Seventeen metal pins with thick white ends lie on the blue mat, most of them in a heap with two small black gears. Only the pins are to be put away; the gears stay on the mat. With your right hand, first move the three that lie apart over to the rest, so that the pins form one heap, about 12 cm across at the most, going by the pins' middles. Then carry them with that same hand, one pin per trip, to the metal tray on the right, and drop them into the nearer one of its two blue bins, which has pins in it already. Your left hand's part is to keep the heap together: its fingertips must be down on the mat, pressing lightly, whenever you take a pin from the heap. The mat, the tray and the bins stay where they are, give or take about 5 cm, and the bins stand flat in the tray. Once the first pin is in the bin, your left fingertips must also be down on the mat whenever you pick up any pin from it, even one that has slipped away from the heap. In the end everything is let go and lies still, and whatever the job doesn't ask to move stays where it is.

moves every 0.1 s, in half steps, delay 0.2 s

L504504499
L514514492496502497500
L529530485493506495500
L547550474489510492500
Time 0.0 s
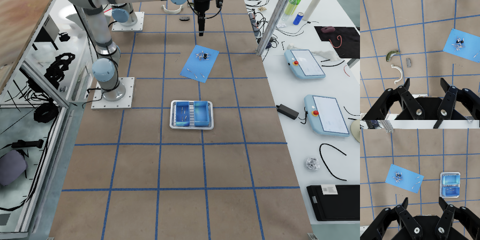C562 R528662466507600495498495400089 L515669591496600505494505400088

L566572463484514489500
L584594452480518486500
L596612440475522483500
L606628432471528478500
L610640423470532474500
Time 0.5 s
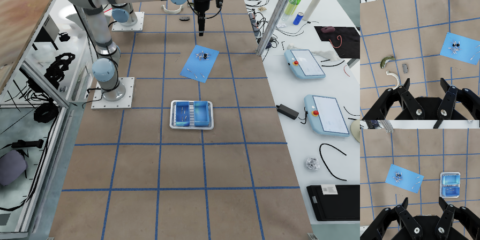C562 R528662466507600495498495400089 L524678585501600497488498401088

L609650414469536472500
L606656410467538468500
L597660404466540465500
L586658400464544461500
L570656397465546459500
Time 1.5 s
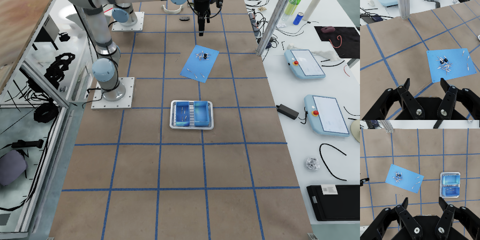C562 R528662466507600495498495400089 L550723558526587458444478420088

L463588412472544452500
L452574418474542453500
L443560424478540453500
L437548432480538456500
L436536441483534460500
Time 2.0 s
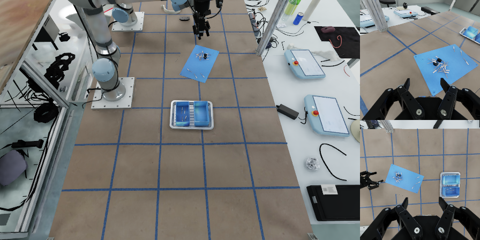C562 R528662466507600495498495400089 L545737544534571439423484439088

L436528448486530465500
L443520457487524469500
L451514467490520476500
L464510475493514482500
L476506485496508489500
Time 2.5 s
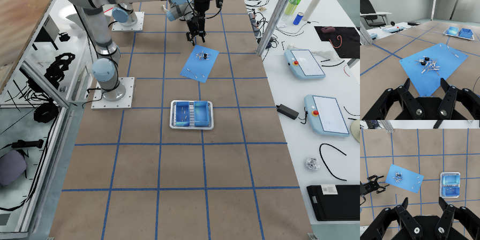C562 R528662466507600495498495400089 L537742536536559428412496453088

L485504491497504493500
L493502495
L494500497
hold
hold
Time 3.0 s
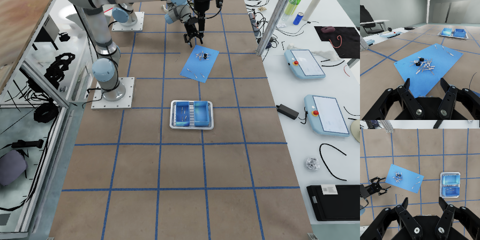C562 R528662466507600495498495400089 L534742534536556426410499456088

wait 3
R504512503500502500500
R510544510502510500500
R518592522504522501500
R524650535504536501500
R524704547506548503500
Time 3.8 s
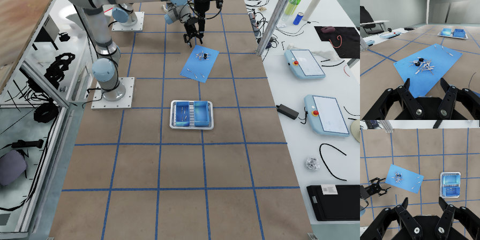C562 R529663466507600495496496400089 L533742534537556425410499456088

R512750557508560503500
R505704548506548503500
R487724550506554503500
R466736553505558505500
R445752555505562505500
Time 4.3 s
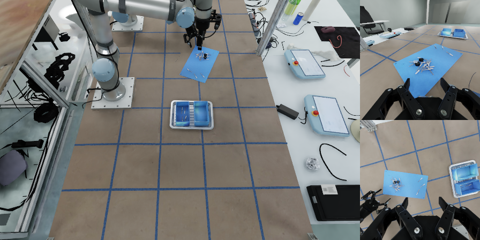C562 R532695473504600497471499404089 L533742534536556425410499456088

R449700544505550505500
R436692541505550505500
R428674536503546505500
R427656531503544505500
R436624525502536502500
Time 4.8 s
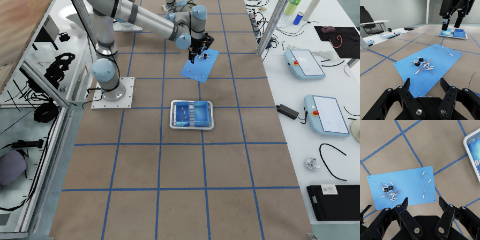C562 R525727480501600499445500416089 L533742534536556425410499456088

R454584518502524502500
R472550511502514500500
R485526505500506500500
R491514502
R496506501
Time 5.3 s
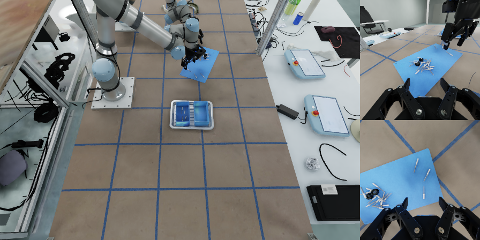C562 R517741483500600500434500425089 L533742534536556425410499456088

R498504502
hold
hold
R496504499500498500460 L502502502500500500460
R494506497500498500460 L501502504500500500460
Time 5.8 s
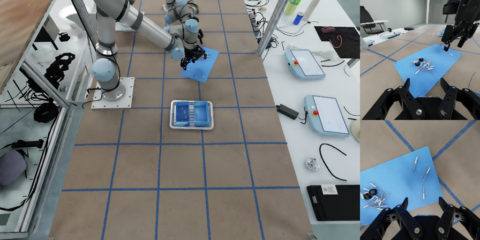C562 R517743483500600500433500425089 L533742534536556425410499456088

R494510497500498500460 L502506502500500500460
R494514497 L502508502
R496512497500498500460 L502508502500500500460
R498514498500498500460 L502508502500500500460
R500514498500500500465 L502508502500500500460
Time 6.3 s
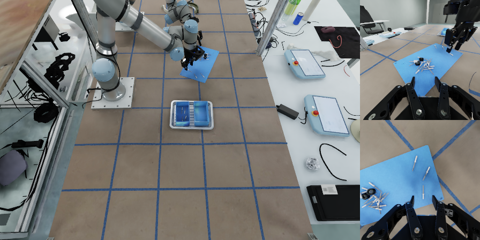C562 R516744483500600500434500425049 L533743534536556425410499456048

R500512498500500500465 L502508502500500498460
R500512498500500500480 L500506500500500498460
R500510498 L500506500500500498472
R500510498 L500506500500500500487
R500510498 L500506500500500500491
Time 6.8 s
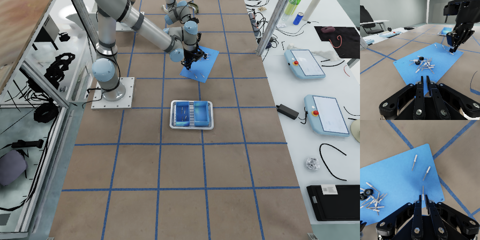C562 R516745483500600500434500425014 L533744535536556426410499456011

R500510498 L500506500500500500495
R500510498 L500506500
R500508498 L500506500
R500508498 L500506500
R500508498 L500508500
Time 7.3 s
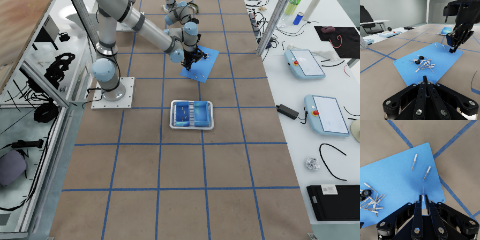C562 R516747483500600500434500425014 L533745535536556426410499456000

R500508498 L500506500
R500508498 L500506500
R500508498 L500506500
R500508498 L500508500
R500506498 L500506500
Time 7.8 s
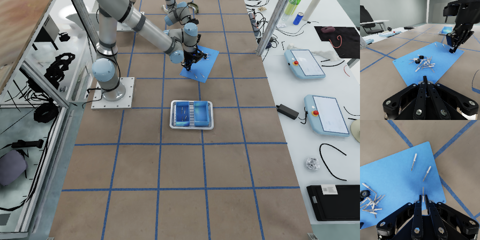C562 R516748483500600500434500425014 L533746535536556426410499456000

R500504498 L500504500
L500504502
L500504502
L500504502
L500504502
L500504502
L500504502
L500504502
L500504502
L500504502
L500504502
L500504502
R500502498 L500504502
R500500498 L500504502
L500504502
R500498498 L500504502
R500498498500500500487 L500504502
R500498498500500500487 L500504502
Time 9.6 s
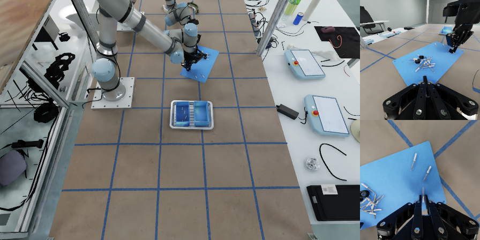C562 R516748483500600500434500425013 L534746534537556425410500456000

R500498498500500500487 L500504502
L500504502
R500490500 L500504502
R500482500 L500504502
R500470500 L500504502
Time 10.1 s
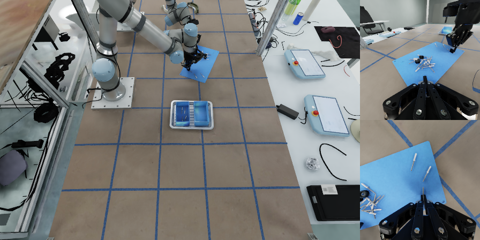C562 R516748483500600500434500425005 L534746534537556425410500456000

R502460500 L500504502
R502454500 L500504502
R502458500 L500504502
R502468500 L500504502
R502478500 L500504502
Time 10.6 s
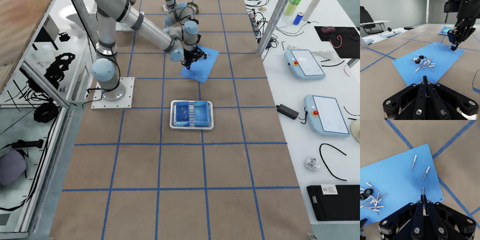C562 R516744483500600500434500425005 L534746534537556425410500456000

R502488500 L500504502
R502492500 L500504502
R502496500 L500504502
L500504502
L500504502
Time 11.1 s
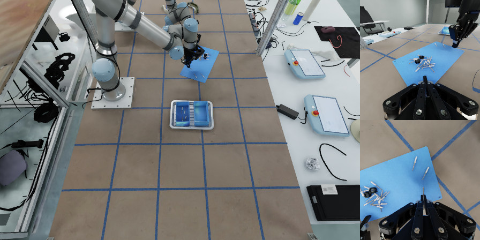C562 R516741483500600500434500425005 L534746534537556425410500456000

L500504502
L500504502
L500504502
L500504502
L500504502
L500504502
R523500529500506500496 L500504502
R568498596500516502496 L500504502
R606500666500526502496 L500504502
R610502689500528502496 L500504502
R583504656500522502496 L500504502
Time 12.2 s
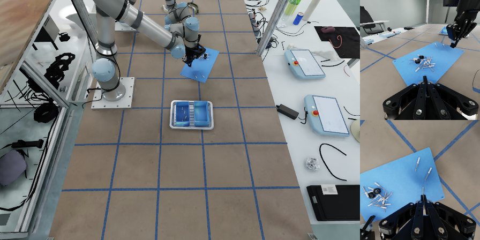C562 R519740487500600500432500426005 L534746534537556425410500456000

R551504607500514500496 L500504502
R526504560500508500496 L500504502
R511504530 L500504502
R503504515 L500504502
R501504506 L500504502
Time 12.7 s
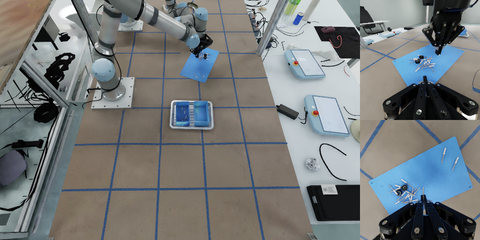C562 R532741507500600500425500434005 L534746534537556425410500456000

R499502504 L500504502
L500504502
L500504502
L500504502
L500504502
L500504502
L500504502
L500504502
R498514498 L500504502
R498524498 L500504502
R500532500 L500504502
R500538500 L500504502
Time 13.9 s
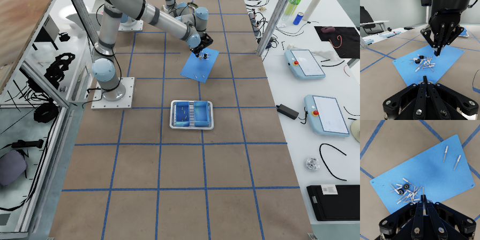C562 R532741508500600500425500434005 L534746534537556425410500456000

R500532500 L500504502
R500528500 L500504502
R500526498 L500504502
R500520498500500500514 L500504502
R500516498500500500507 L500504502
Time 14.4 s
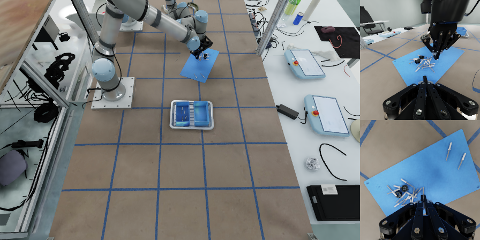C562 R532746508500600500425500434005 L534746534537556425410500456000

R500510498500500500507 L500504502
R500506500500500500507 L500504502
R500494500500500500495 L500504502
R500482500 L500504502
R500470498500500500507 L500504502
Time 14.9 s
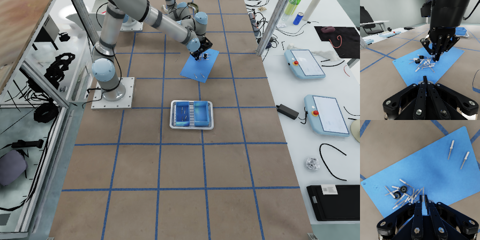C562 R532748508500600500425500434011 L534746534537556425410500456000

R500458498500500500507 L500504502
R502450500500500500507 L500504502
R502454500500500500507 L500504502
R502464500 L500504502
R502476500 L500504502
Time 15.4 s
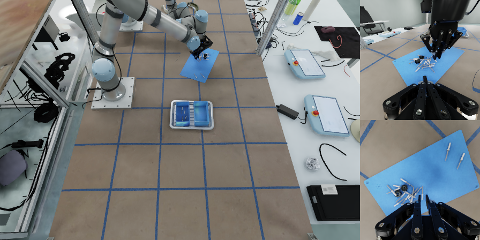C562 R531743508499600499425499434019 L534746534537556425410500456000

R502484500 L500504502
R502490500 L500504502
R502494500 L500504502
L500504502
L500504502
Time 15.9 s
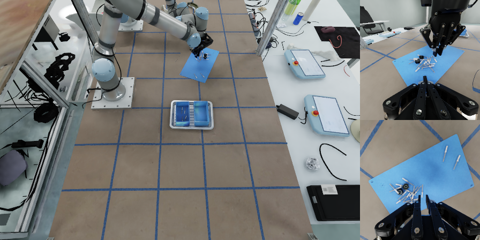C562 R531741508499600499425499434019 L534746534537556425410500456000

L500504502
L500504502
L500504502
L500504502
L500504502
L500504502
R517504450500506500500 L500504502
R549506342500522500500 L500504502
R569506234500536500500 L500504502
R563502257500532500500 L500504502
R550500263500532500500 L500504502
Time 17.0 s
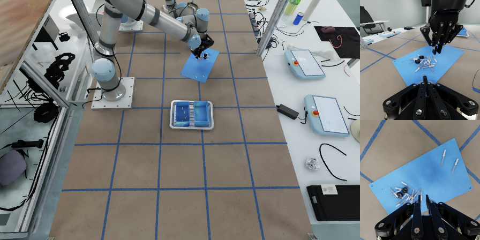C562 R535741498500600499422499438019 L534746534537556425410500456000

R528500338500522500500 L500504502
R515498397502514500500 L500504502
R509498443502508498500 L500504502
R503498472 L500504502
R503498486 L500504502
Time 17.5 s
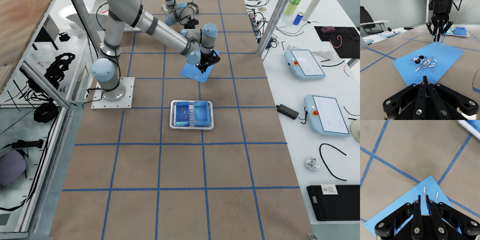C562 R541741471499600499415499448019 L534746534537556425410500456000

R501498494 L500504502
R501498496 L500504502
L500504502
L500504502
L500504502
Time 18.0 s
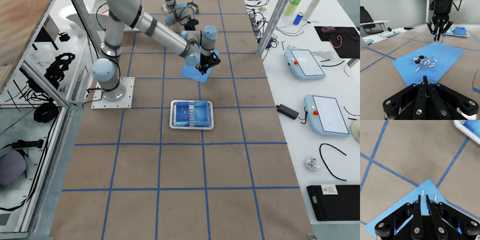C562 R541741469500600500414500449019 L534746534537556425410500456000

L500504502
L500504502
L500504502
L500504502
L500504502
R500510502500500502495 L500504502
R500518502500500502495 L500504502
R500528502500500502495 L500504502
R500536500 L500504502
R500538500 L500504502
R500538502 L500504502
R498532502 L500504502
